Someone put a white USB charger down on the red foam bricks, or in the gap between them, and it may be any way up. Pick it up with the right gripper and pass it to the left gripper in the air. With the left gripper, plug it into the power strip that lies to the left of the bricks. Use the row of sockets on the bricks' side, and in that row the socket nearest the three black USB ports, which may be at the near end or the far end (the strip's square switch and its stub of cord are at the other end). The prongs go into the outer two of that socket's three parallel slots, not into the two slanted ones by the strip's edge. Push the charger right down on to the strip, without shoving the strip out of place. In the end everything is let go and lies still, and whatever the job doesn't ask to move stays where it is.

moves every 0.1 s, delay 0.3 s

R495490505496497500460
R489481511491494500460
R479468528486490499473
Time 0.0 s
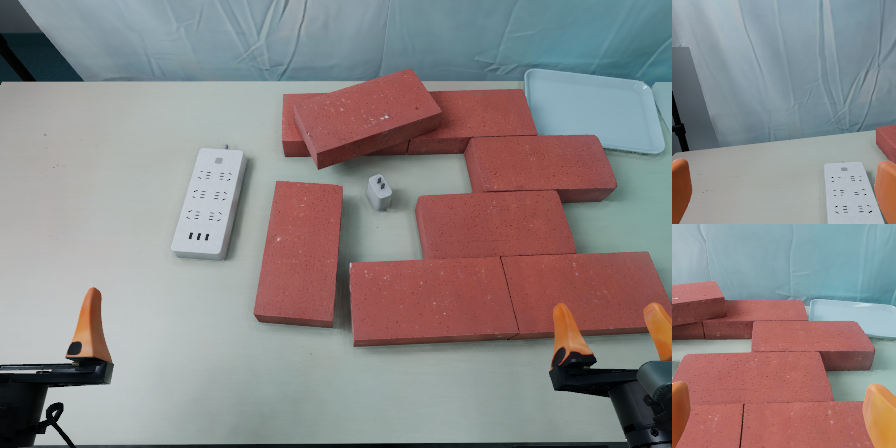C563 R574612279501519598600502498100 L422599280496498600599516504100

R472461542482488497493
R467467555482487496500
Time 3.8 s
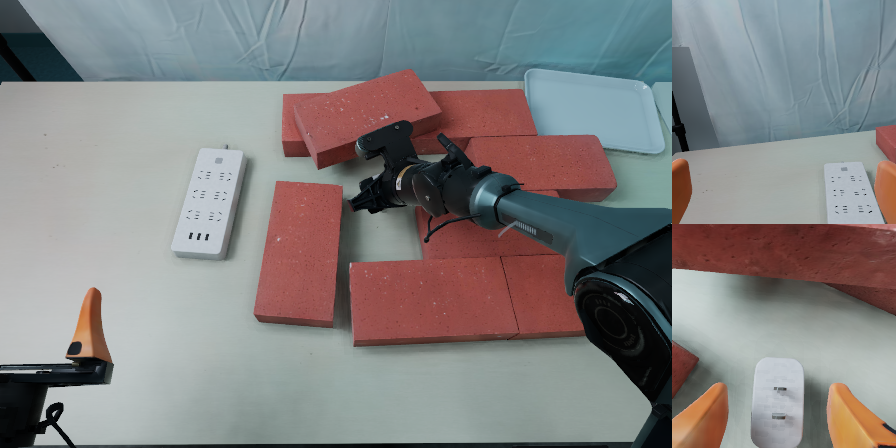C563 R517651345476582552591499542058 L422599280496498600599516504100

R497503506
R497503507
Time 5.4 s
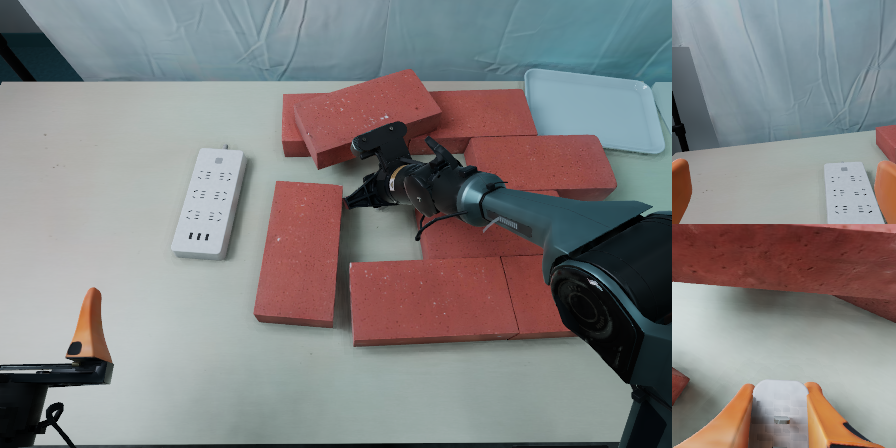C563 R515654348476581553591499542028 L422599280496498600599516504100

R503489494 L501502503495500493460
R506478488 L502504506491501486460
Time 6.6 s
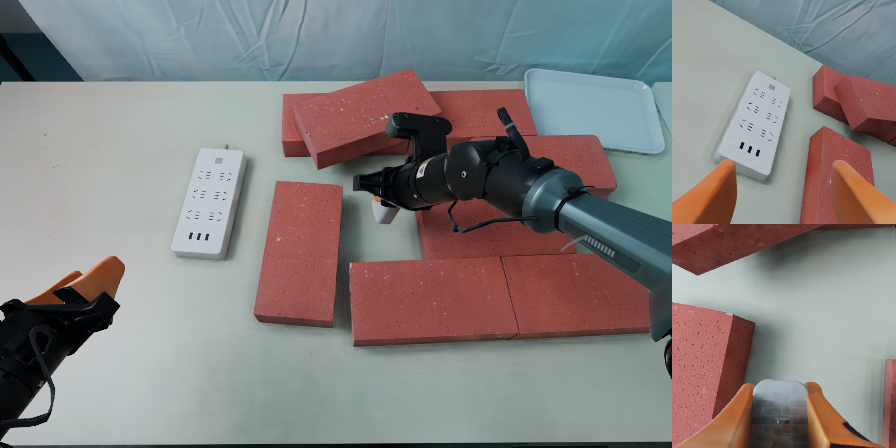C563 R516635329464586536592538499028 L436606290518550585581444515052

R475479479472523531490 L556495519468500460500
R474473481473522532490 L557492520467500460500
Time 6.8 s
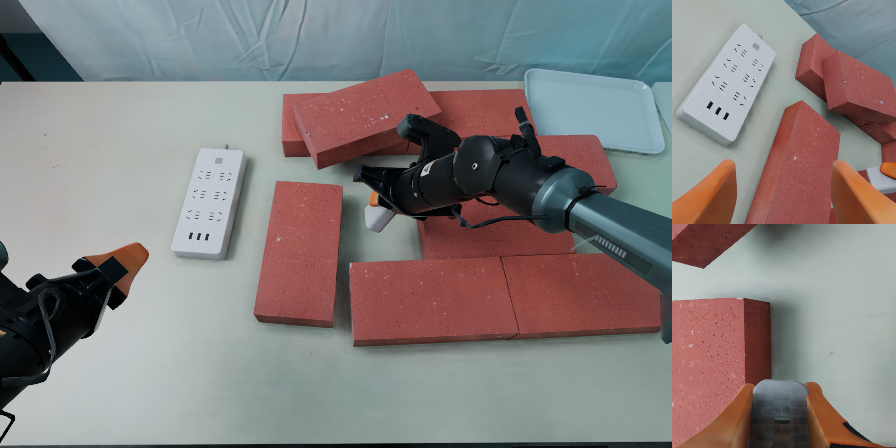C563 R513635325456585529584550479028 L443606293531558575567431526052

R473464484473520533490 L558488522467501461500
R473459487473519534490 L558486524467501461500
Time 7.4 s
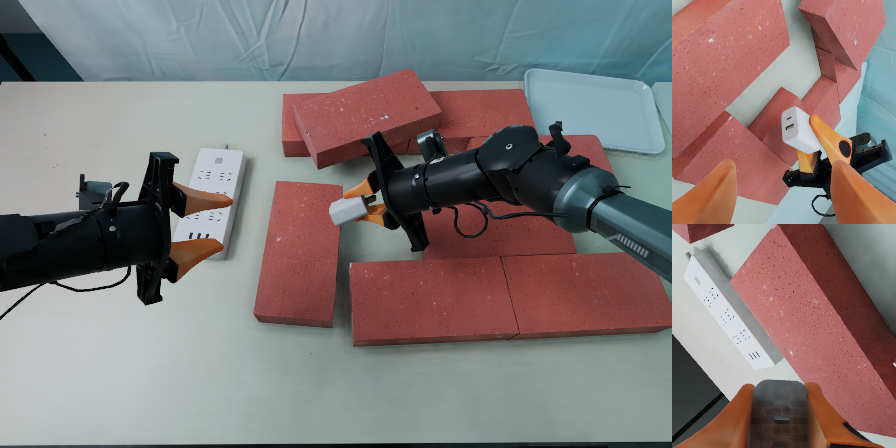C563 R501622319426564519534561428028 L469604305570558542517430569052

R492472496490504517490 L522488511487502483500
R496482496494501509490 L512492504494501491500
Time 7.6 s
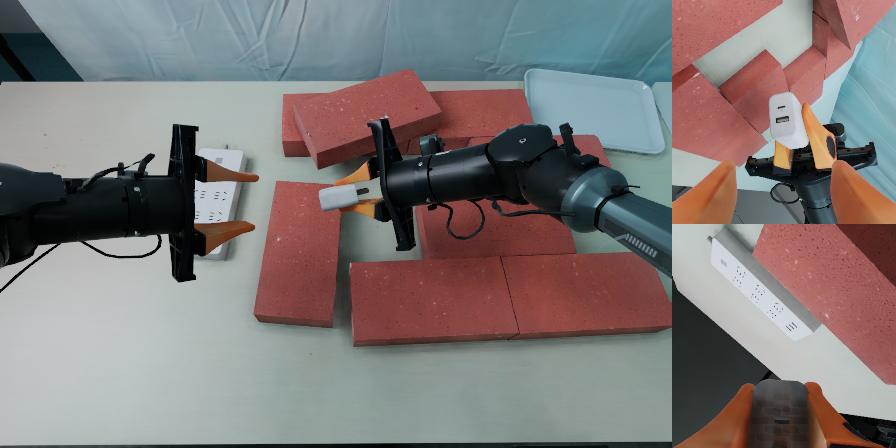C563 R498615319417552520515555418028 L477602311581549533503441581052

R498489494497499505490 L507494500498501496500
R499491494498499504490 L505496499499501497500
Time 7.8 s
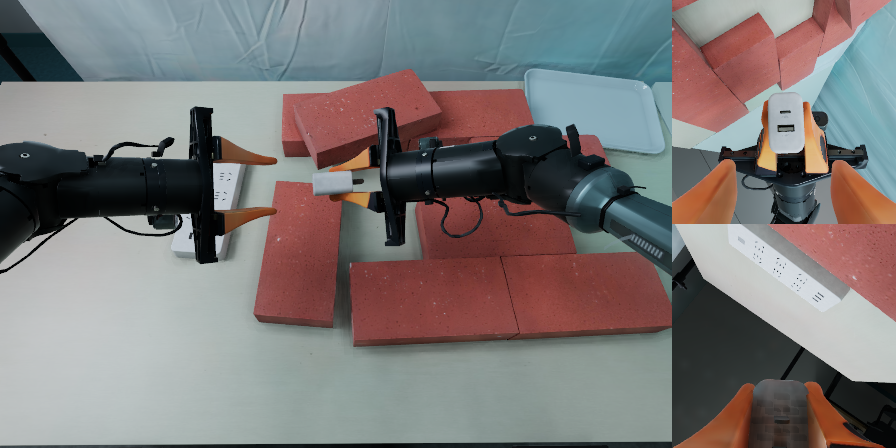C563 R496610320413545521506551414028 L481601314586542528497448586052

R499491494499498504490 L504496499499502497500
R499491494499498503490 L504496499499501497500
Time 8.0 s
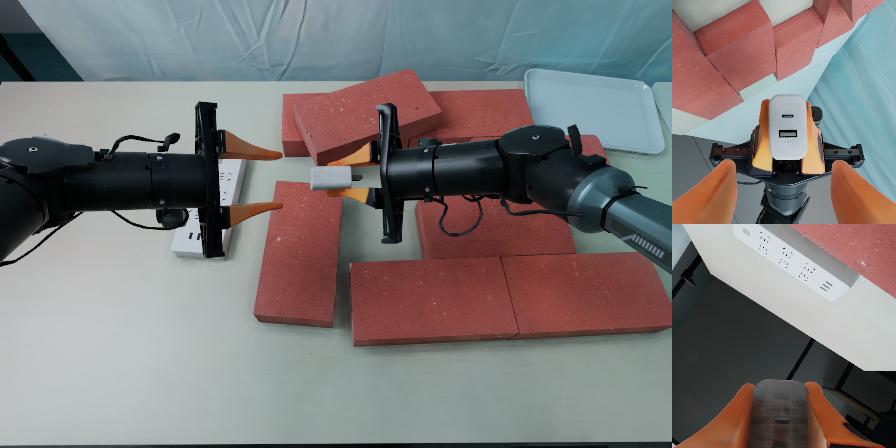C563 R496610320413544521504550413028 L482600314586542528496449586052

R499493495500498502490 L503497499
R499495497 L502498500
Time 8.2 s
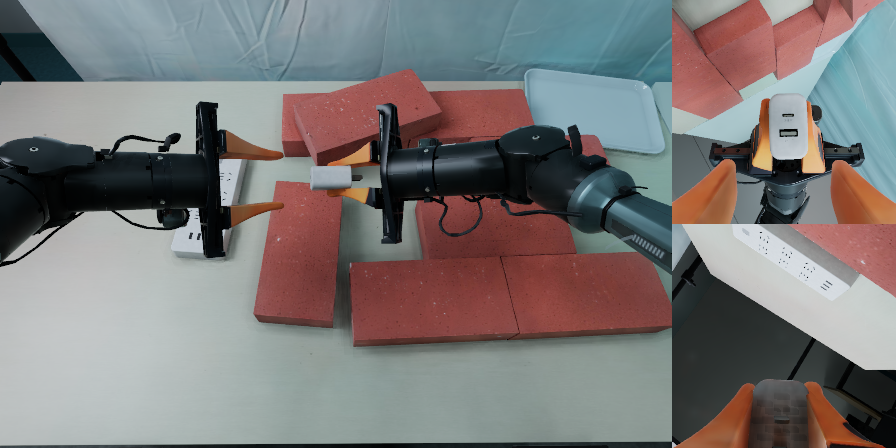C563 R496610320412544521504549413028 L482600314587541528496449586052

R500498499
hold
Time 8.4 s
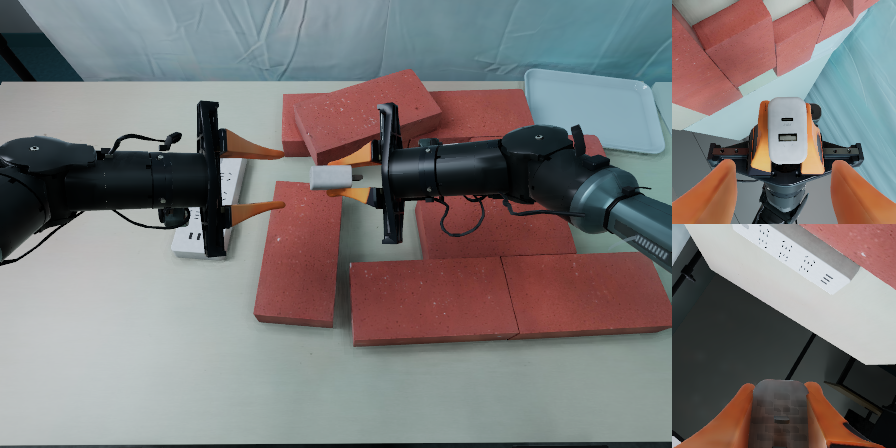C563 R496608319412542520504549413028 L482599314587540528496450586052

hold
hold
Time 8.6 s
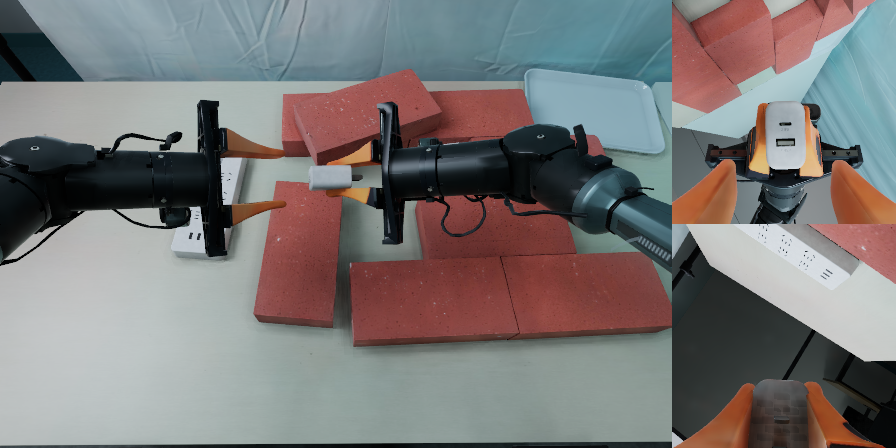C563 R496608319411542519505549413028 L483599314588539527496450586052

L506503502499501500500
L512505504499502499500
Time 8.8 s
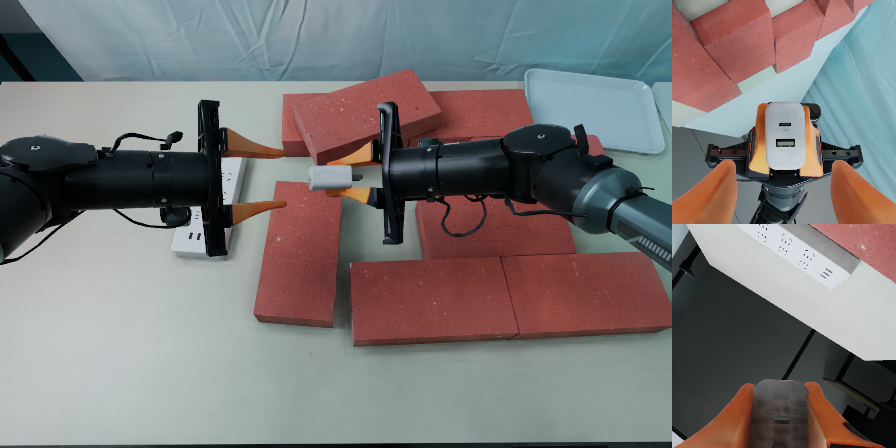C563 R496608319411542519504549413028 L483599314588539527496450586052

L518508506498502498500
L519509508498501498500
L515507508
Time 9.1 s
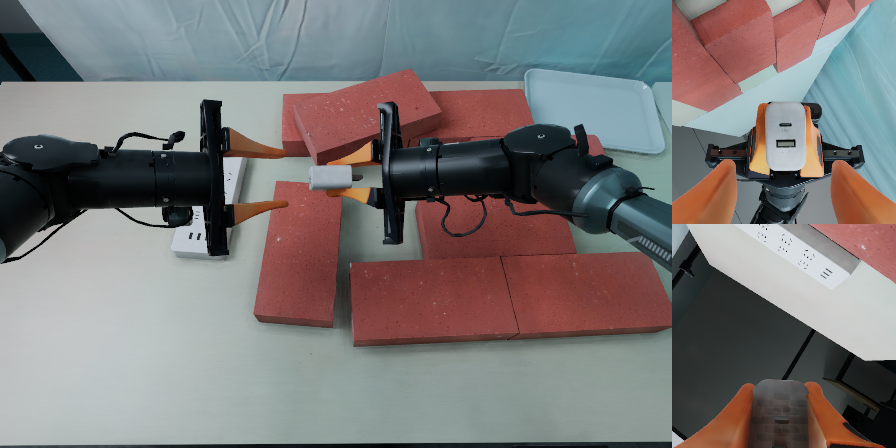C563 R496608319411542519504549413028 L485600314588539525497451587052

L512506508
L510505507501499500500
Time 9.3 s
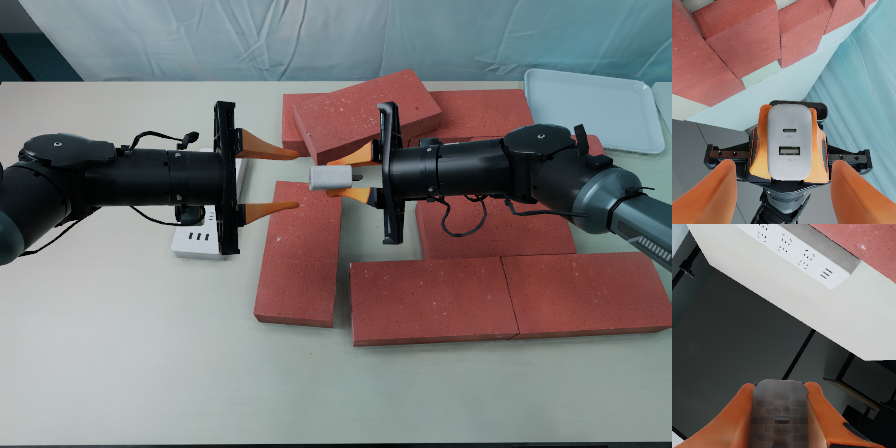C563 R496608319411542519504549413028 L488601314590538523497453588052

L509505507
L508505506
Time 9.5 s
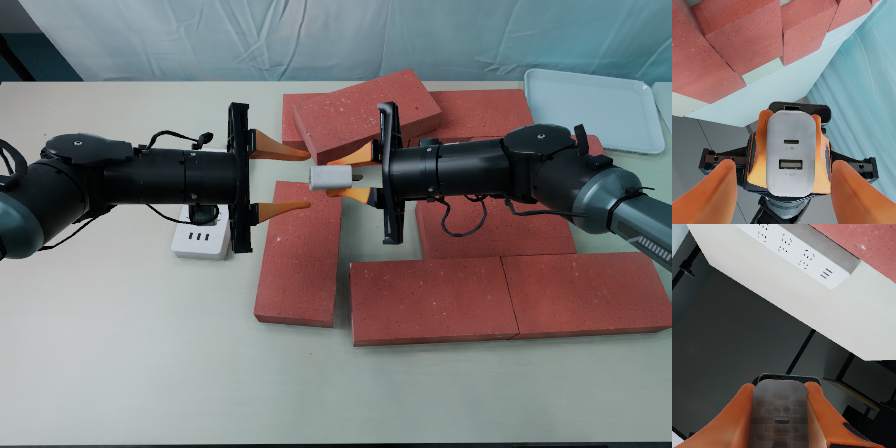C563 R496608319411542519504549413028 L491602315590538522497454589052

L506504505
L506504505
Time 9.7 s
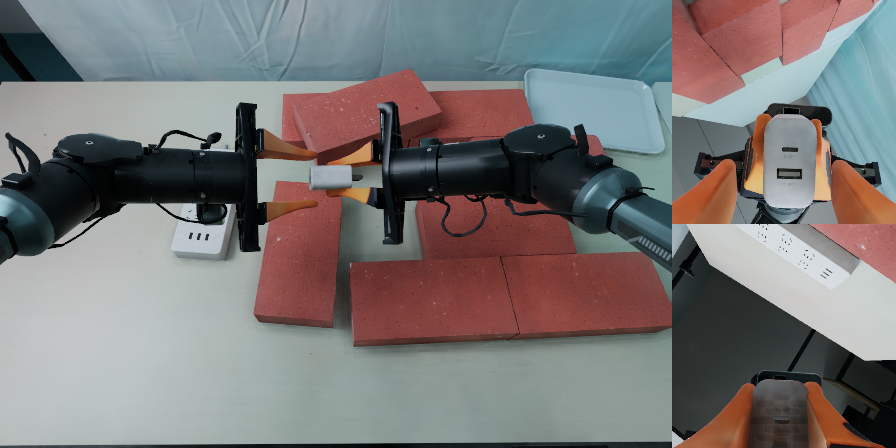C563 R496608319411542519504549413028 L493603316590537522497454589052

L506504505
L504503505
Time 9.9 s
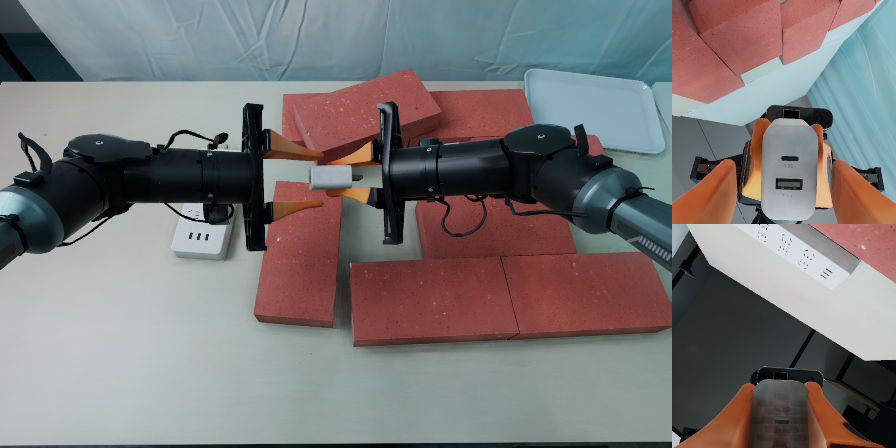C563 R496608319411542519504549413028 L494604316590537522497454589052

L502503504502499501495
L501502504502499501495
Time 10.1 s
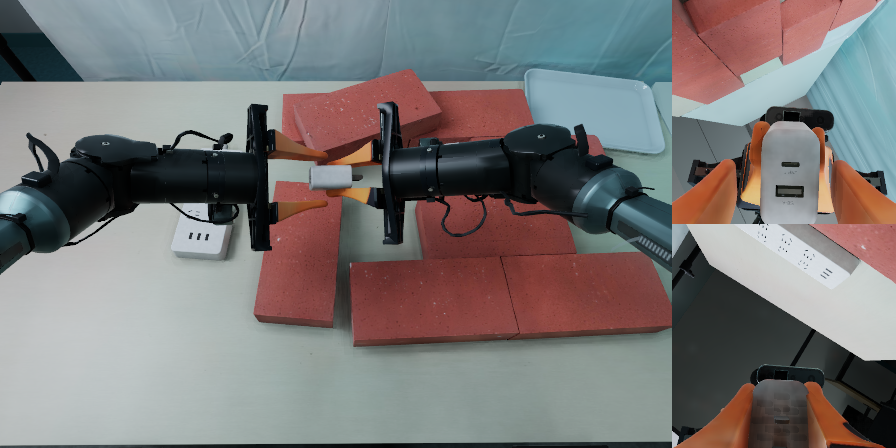C563 R496608319411542519504549413028 L495604317590537522497454589052

L500502504502499501491
L500502504501499501493
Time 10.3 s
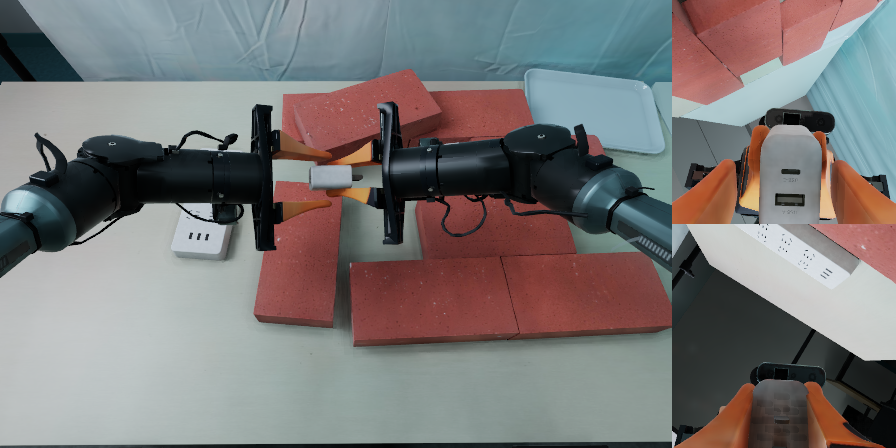C563 R496608319411542519504549413028 L496604317590537522497454589050

L499501503501499501460
L499501503501499501460
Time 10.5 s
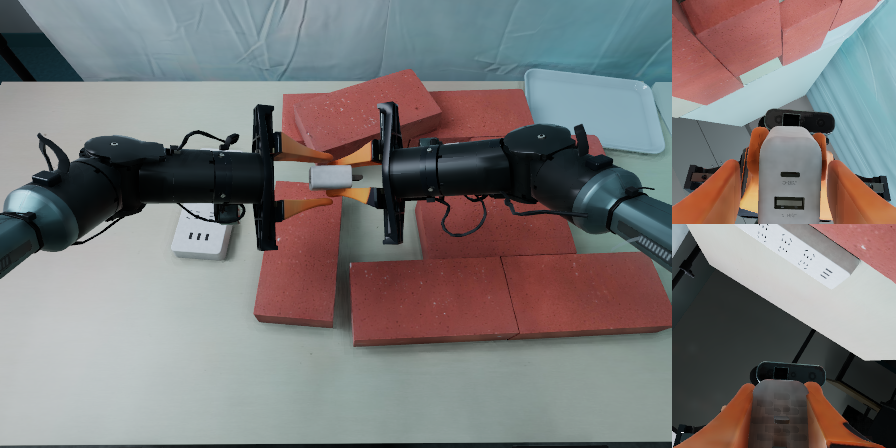C563 R496608319411542519504549413028 L496605317590537522497454589044

L499501502501499501473
L499501502501499501473
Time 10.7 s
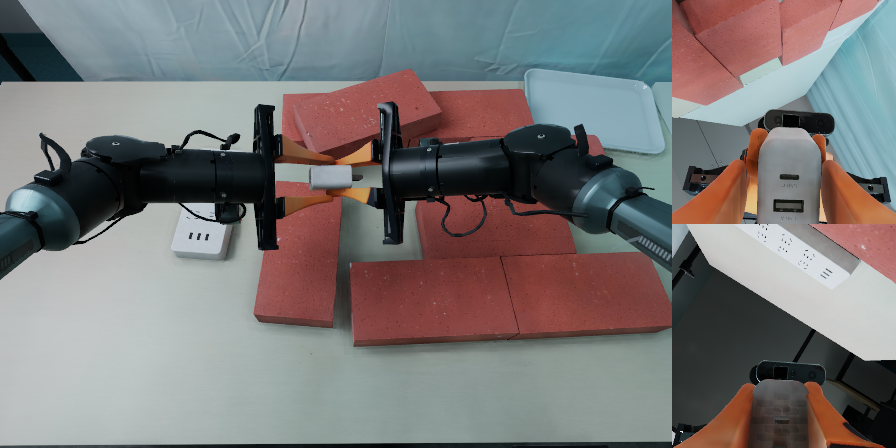C563 R496608318411542519505549413028 L496605317590537522497454589028

L499501502501499501473
L499501502
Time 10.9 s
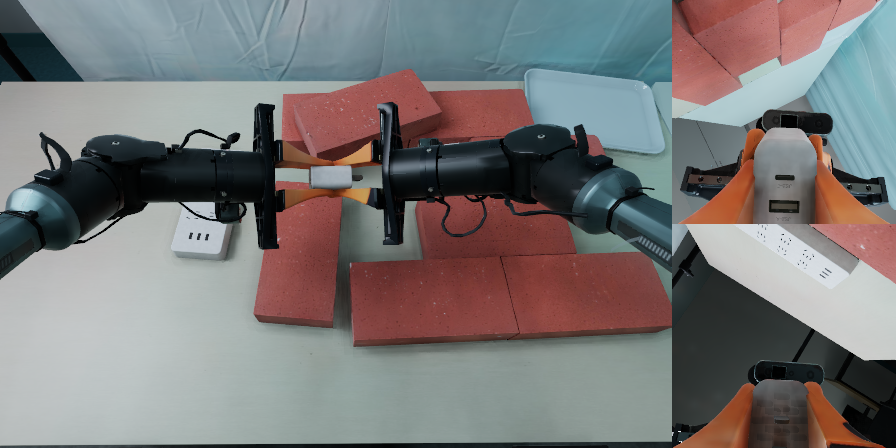C563 R496608318411542519505549413028 L497605317590537522497454589028

L499501501
L499501501
L499501501
hold
R500500500500500500530
R500500500500500501530
R500500500500500500523
L501499496
L501498496
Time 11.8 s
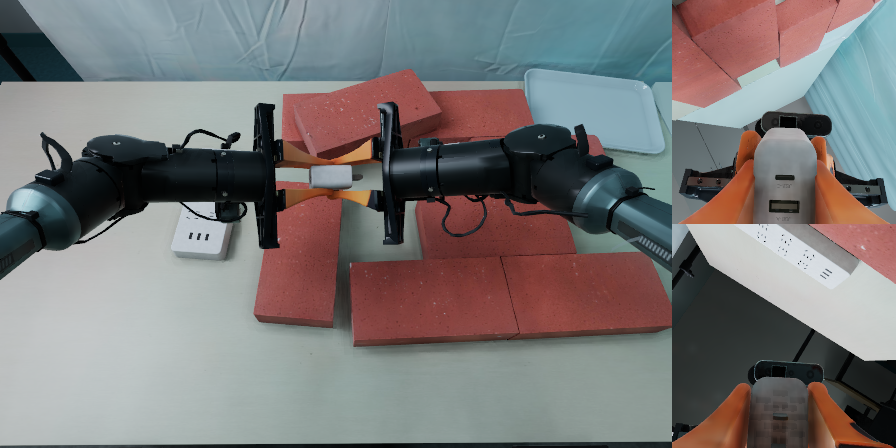C563 R496608319411542519504549413052 L496605319589538525496453588028

L501498497
L501498497
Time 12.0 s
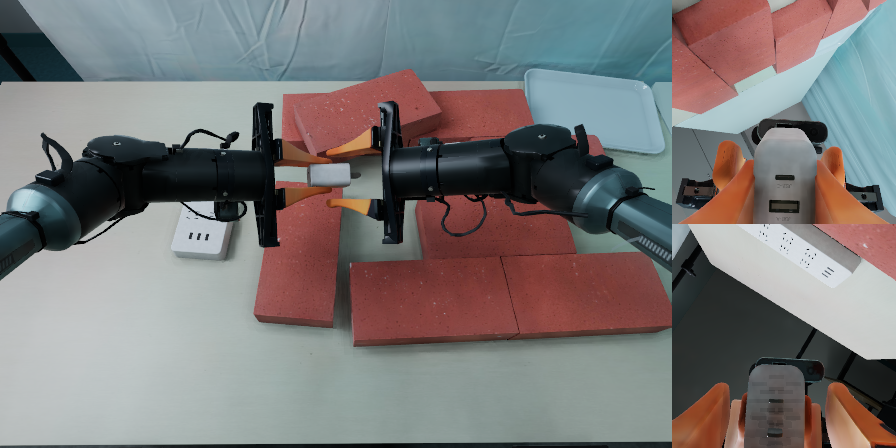C563 R496607319411541519504549413056 L496606319589538525496453588028

R507498498 L492497496501502501490
R514495496 L483496494502503503490
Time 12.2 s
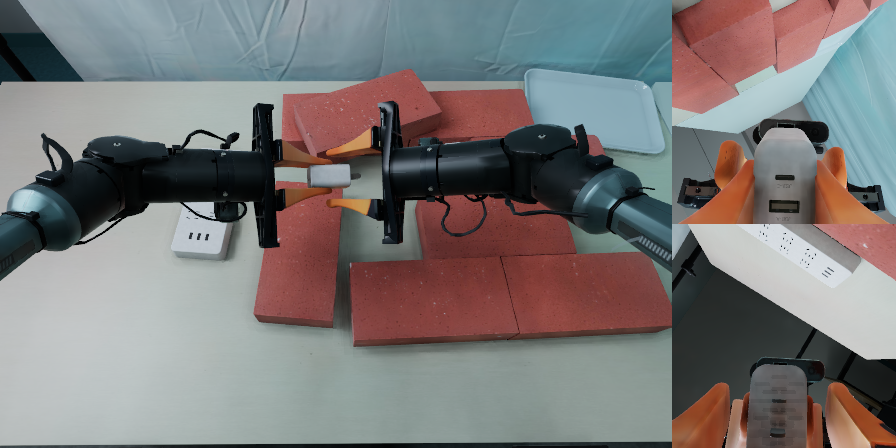C563 R496607319411541519504549413056 L496605318589538524496453588028

R526490492501500499500 L477509492509510514490
R534489487501499498500 L473522491515516524490
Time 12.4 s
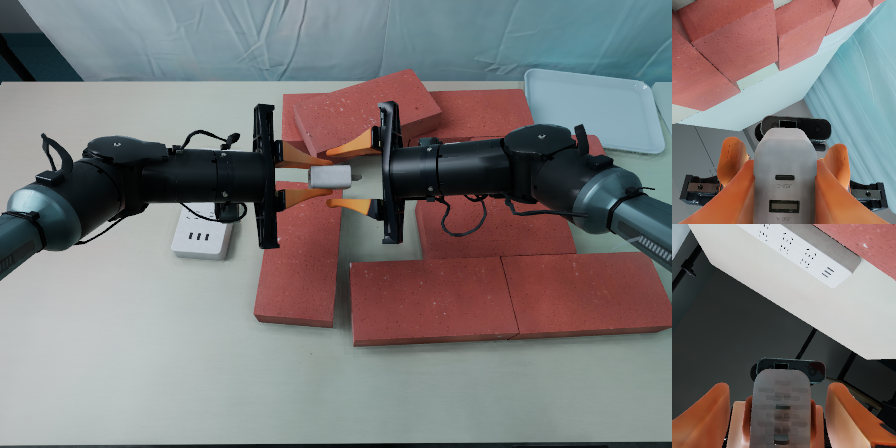C563 R496607319411541520504549413056 L496605318590538523497453588028

R536494480505499493500 L471532495521521531490
R535498475509499488500 L469536499524524534490
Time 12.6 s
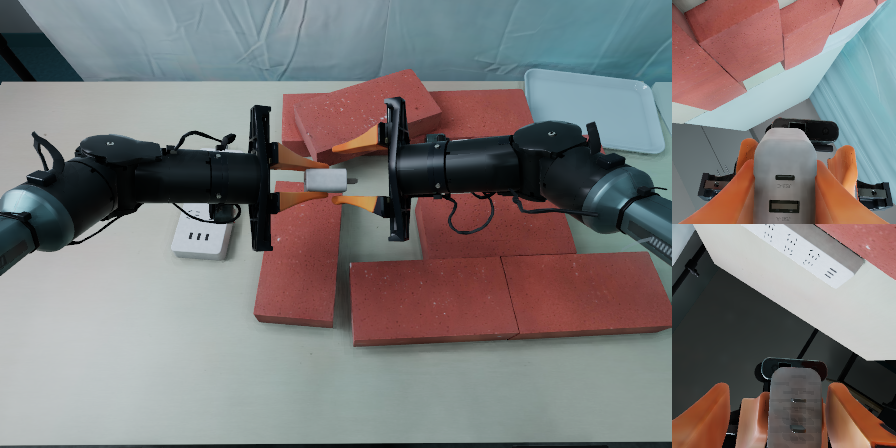C563 R500605319411541521503551414056 L493606316589541520503451587028

R530503473512498485500 L465536506525525536490
R528506474514498484500 L461536511524525537490
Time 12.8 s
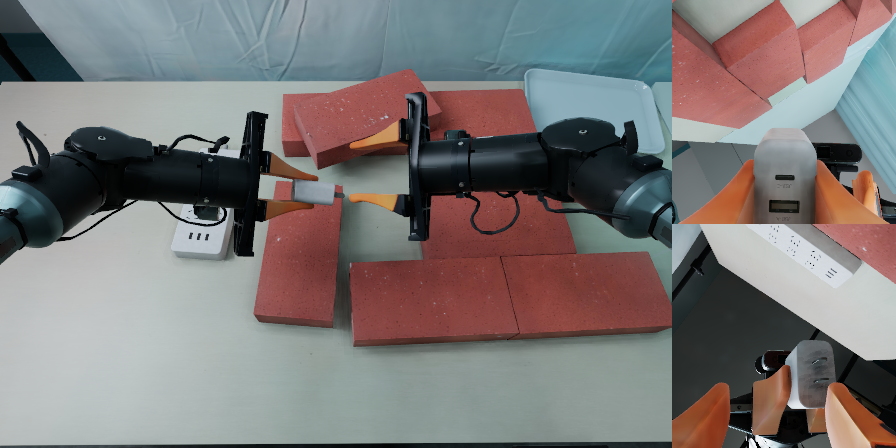C563 R506602317412542522504553416056 L489611314583554515522444580028

R528509478515499483500 L456532518524526537490
R528510480515500483500 L453527523524526537490
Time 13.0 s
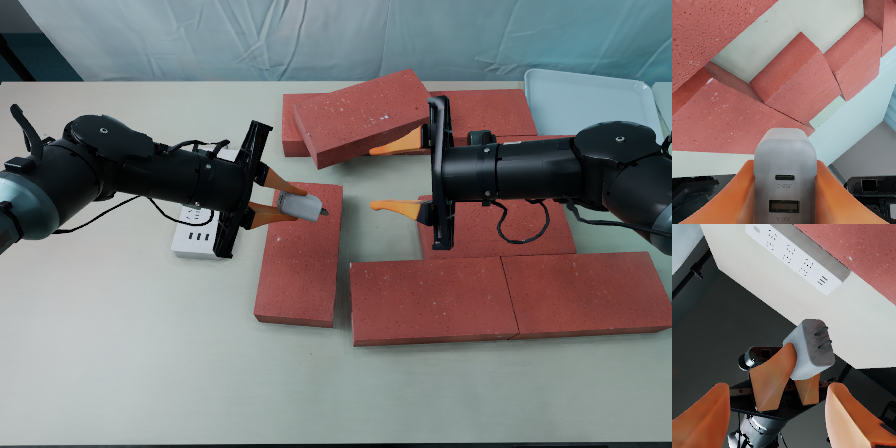C563 R511601312415547524509559420056 L483616314573567511544440567028

R528510481515500483500 L450520528523527537490
R528511482515501483500 L448514533523527538490
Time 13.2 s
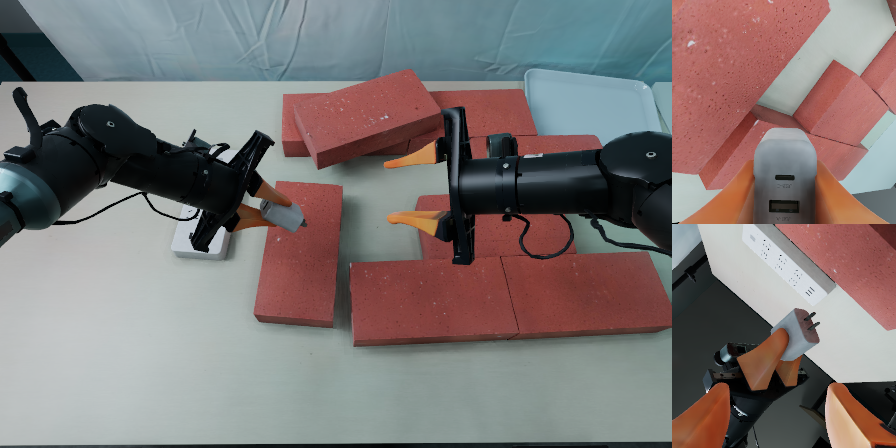C563 R515601308419552528516565425056 L476622315560580510566445551028

R526511484514501484500 L448511538522526538490
R525510487513501485500 L449510540522526537490
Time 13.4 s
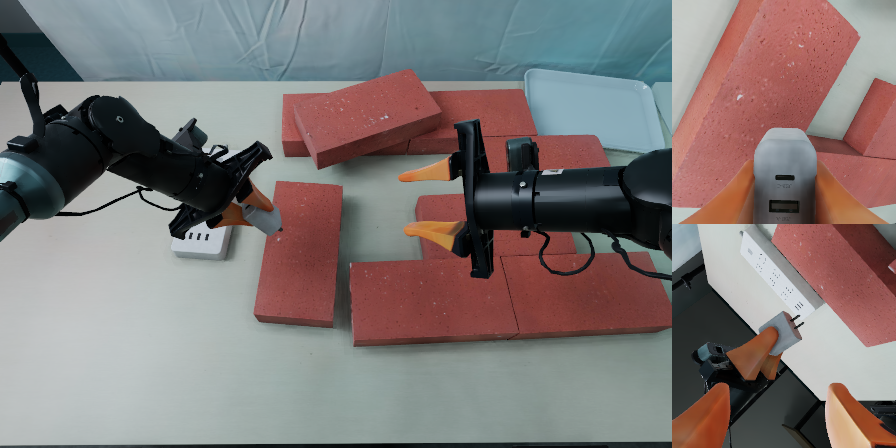C563 R520601304424556532522569431056 L468626318544589511583455533028

R519509492509500489500 L459519536518521530490
R514508495506500492500 L469527531514517523490
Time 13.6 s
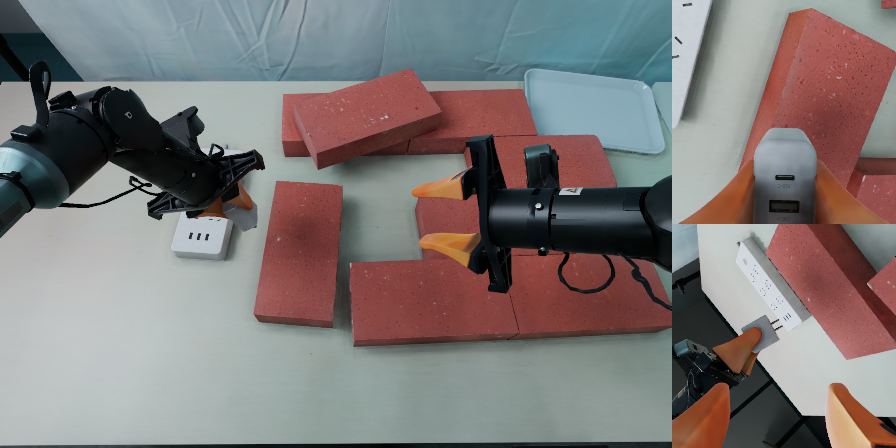C563 R524602301428559537528573437056 L459628322526595515595471515028

R508507498503500495500 L484526521509510513490
R505506500502501497500 L493523513506505506490
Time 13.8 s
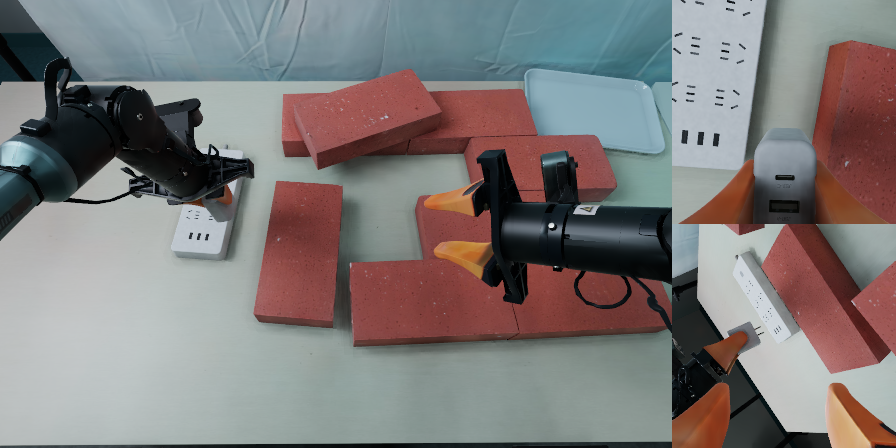C563 R527602299432561540533575442056 L451630327510597522599489500028

R504506501 L499512509504502502490
R503506501 L501505508504501501490
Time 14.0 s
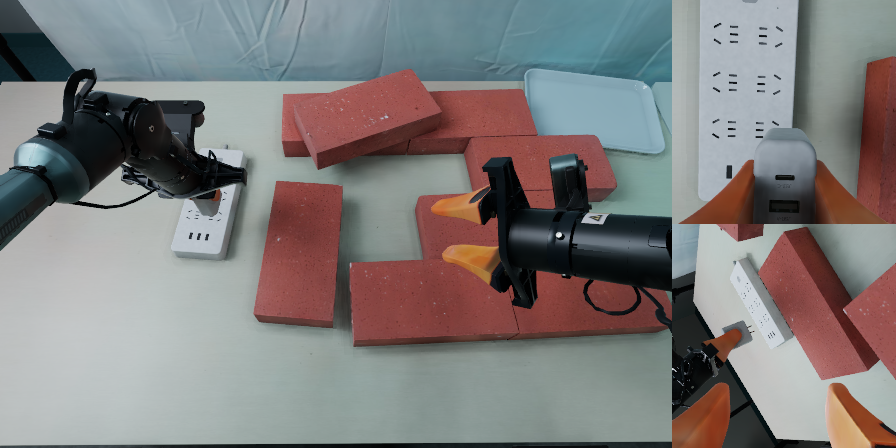C563 R528602298433562541535575444056 L447635330503597525600499492028

R503506501 L502501507503501500490
R502505501 L502500507503501500490
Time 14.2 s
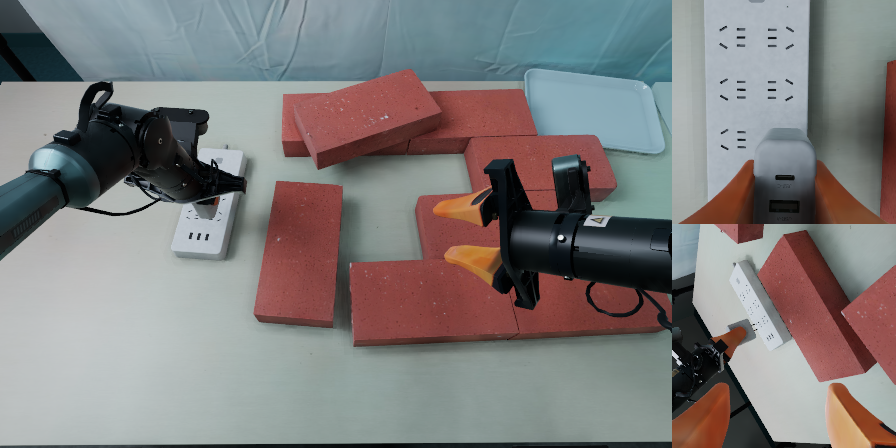C563 R528603298434562542535575444056 L447638330502597526600500492028

R502504501 L501500506503501500490
R501503500 L501501506503500500490
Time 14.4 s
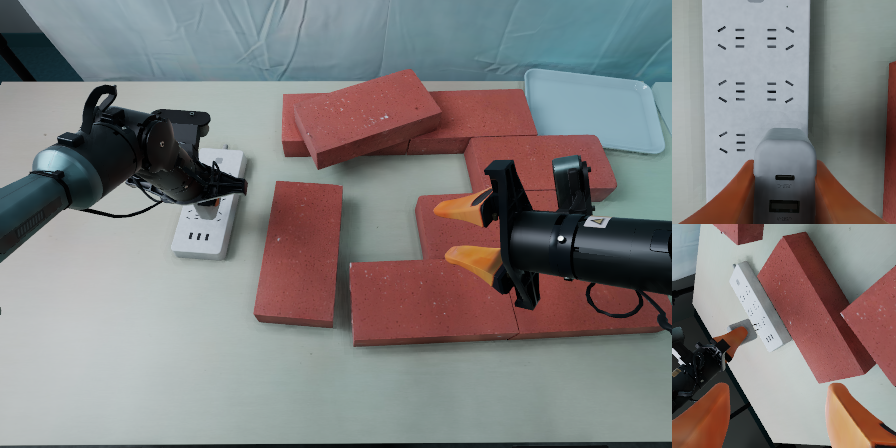C563 R529603298434562542535575445056 L447638331502597526600500491028

R501502500 L501501505
L501501503
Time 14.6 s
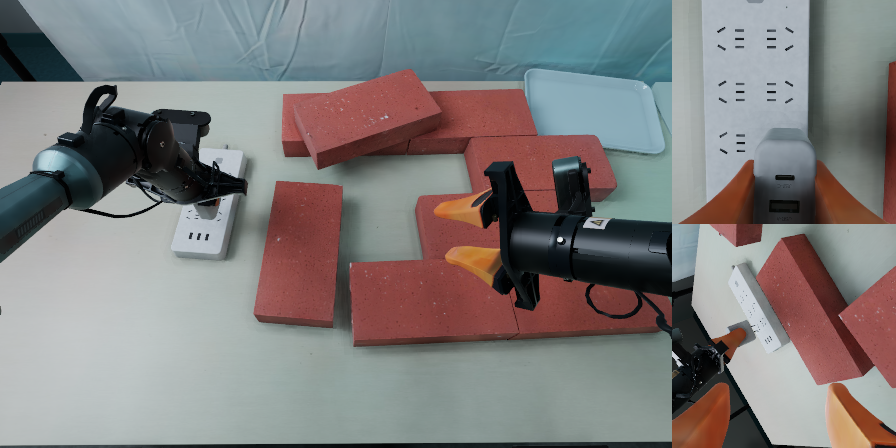C563 R529603298434562543535575445056 L447638331502596527600500491028

hold
hold
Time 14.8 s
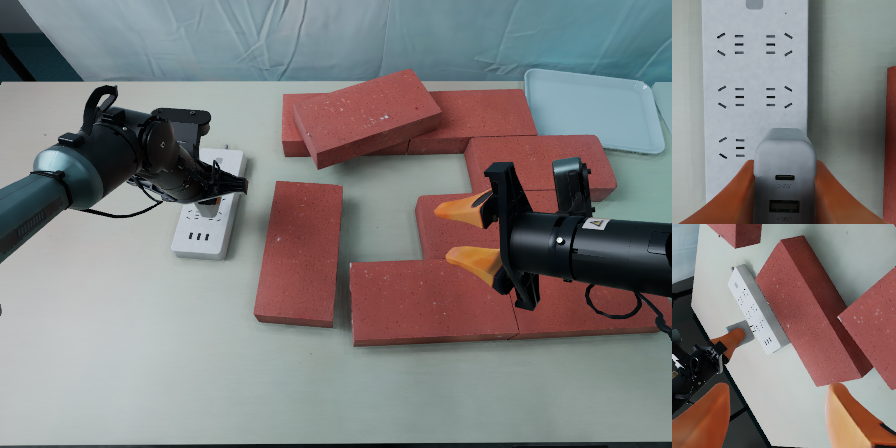C563 R529604298435563543536575444056 L447638332502596528600500491028

hold
hold
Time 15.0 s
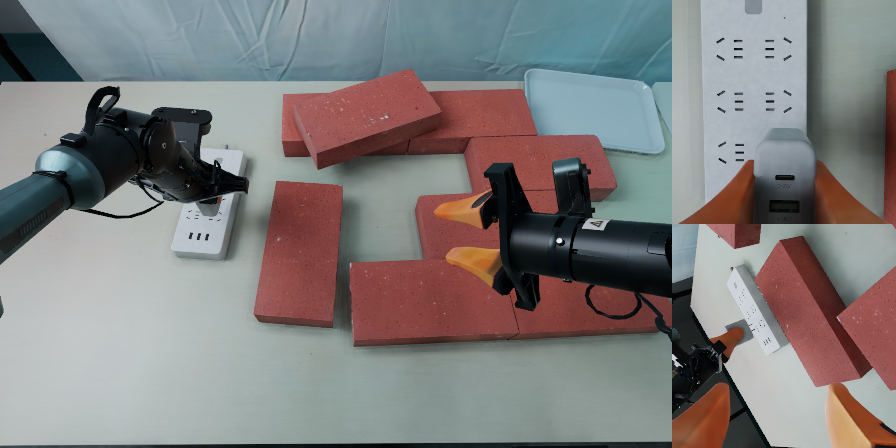C563 R529604298435563543536575445056 L447638332502596529600500490028

L496503500501499500490
L493505499501498501490
L491506499501497501490
L491505500502497501490
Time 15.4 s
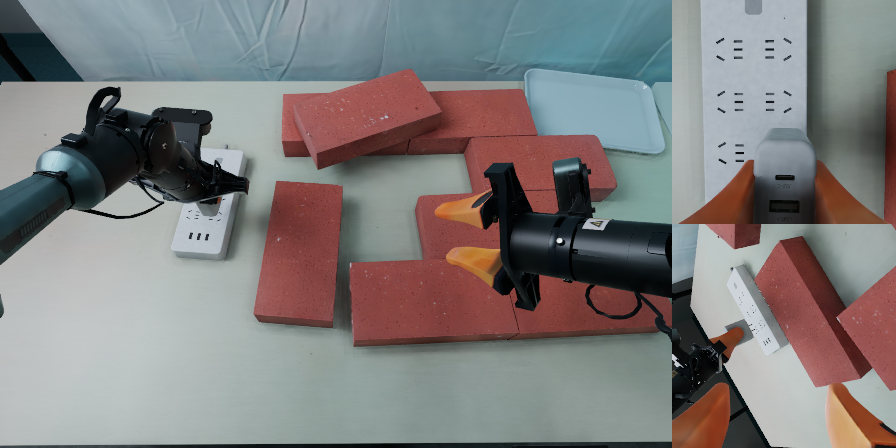C563 R529604298435563543536575445056 L447639332502596529600501490028

L493503500502497500490
L495503501
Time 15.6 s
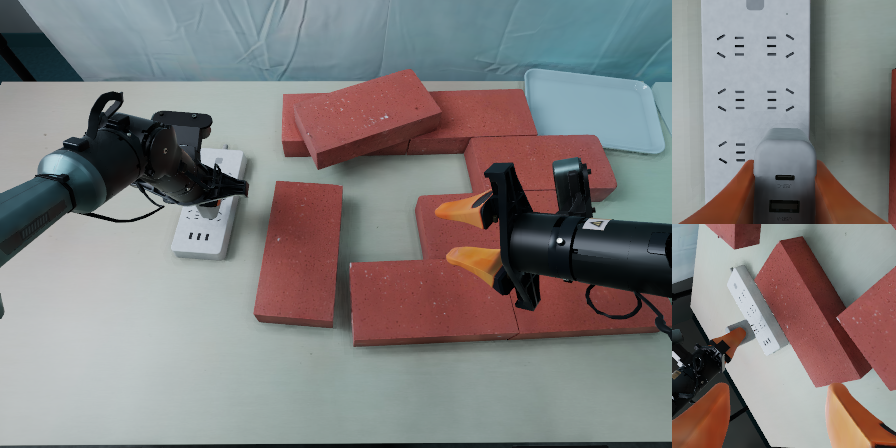C563 R529604298435563543536575445056 L446640331501596529600501491028

L496503502
L496502502
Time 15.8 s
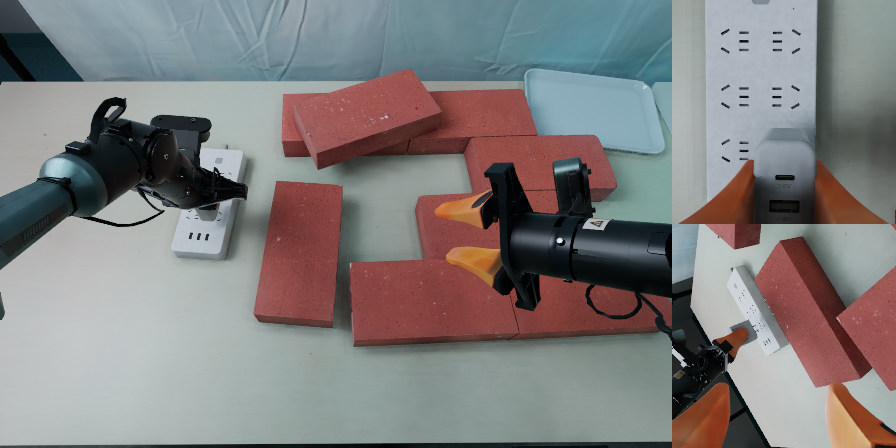C563 R529604298435563543536575445056 L446642331500596529600502492028

L496503502
L496503501
